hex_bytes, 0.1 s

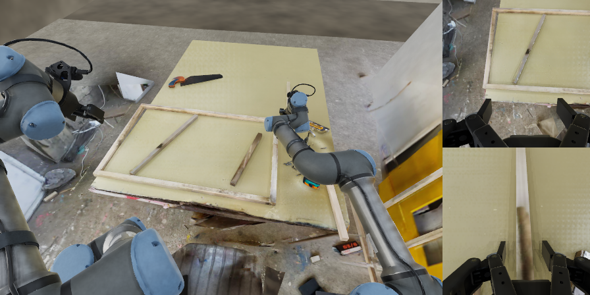R 416 953 1175, 11 80 58, 98 -1 -18, 53. L -418 507 603, 6 87 49, 99 0 -12, 87. Camera 935, 0 72 69, 100 0 0

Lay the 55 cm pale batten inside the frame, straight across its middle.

8188027DF800800800680800800800800800800016
